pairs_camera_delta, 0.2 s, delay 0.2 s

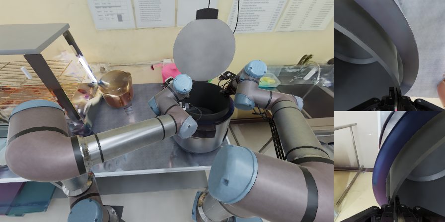R 351 -96 879, 0 22 98, -100 9 -2, 5. L 60 -73 875, 0 10 99, -100 8 -1, 5. Camera 916, 0 -69 -72

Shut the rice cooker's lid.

R: position x=+2 y=+1 z=+3 rotation rx=+0.2 ry=+0.2 rz=+0.0 grip=+25 | L: position x=+0 y=+3 z=+2 grip=+25
